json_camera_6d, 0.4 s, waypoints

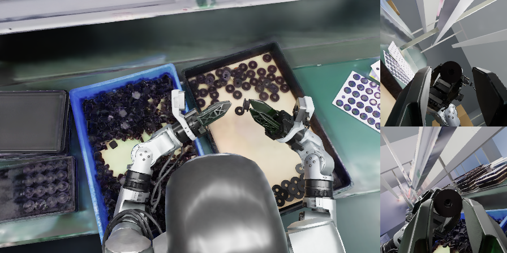R 140 -42 614, -81 -52 -27, 14 -62 77, 27. L 81 -48 615, 85 -51 -16, -7 18 -98, 41. Camera 756, 1 -34 -94
{"right": {"position": [0.140, -0.042, 0.614], "rotation": [0.562, -0.586, -0.583, 0.144, -0.625, 0.767], "gripper": 0.027}, "left": {"position": [0.081, -0.048, 0.615], "rotation": [-0.528, -0.841, -0.120, -0.072, 0.185, -0.980], "gripper": 0.041}}

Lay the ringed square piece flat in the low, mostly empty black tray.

{"right": {"position": [0.139, -0.041, 0.612], "rotation": [0.565, -0.587, -0.580, 0.134, -0.628, 0.767], "gripper": 0.000}, "left": {"position": [0.083, -0.047, 0.614], "rotation": [-0.520, -0.845, -0.125, -0.079, 0.193, -0.978], "gripper": 0.042}}
